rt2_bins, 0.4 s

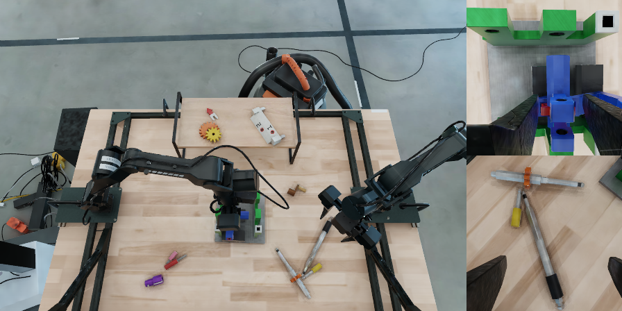R -110 -281 160, -27 38 -88, 78 62 3, 79. L -43 2 127, -14 -24 -96, -99 4 14, 35. Camera -295 -10 1042, 43 2 -90, 0 -100 -2

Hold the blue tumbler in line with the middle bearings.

0 127 122 127 125 130 125 2 128 128 128 128 128 128 144
